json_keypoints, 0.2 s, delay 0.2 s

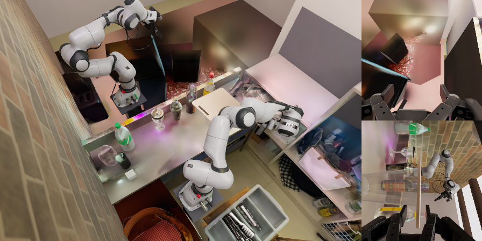R 483 -266 242, -50 86 2, 1 -2 100, 40. L 349 531 417, 50 3 -87, 1 -100 -2, 90. Camera -283 -635 1368, 30 42 -86, 81 -58 0
{"right": {"points": [543.5, -369.3, 240.0, 482.9, -265.1, 212.3, 483.2, -266.2, 272.3]}, "left": {"points": [288.8, 528.0, 520.4, 349.4, 476.3, 415.3, 348.3, 585.8, 417.9]}}

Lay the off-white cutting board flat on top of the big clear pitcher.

{"right": {"points": [540.8, -372.7, 242.9, 478.2, -269.1, 217.2, 479.5, -270.9, 277.2]}}
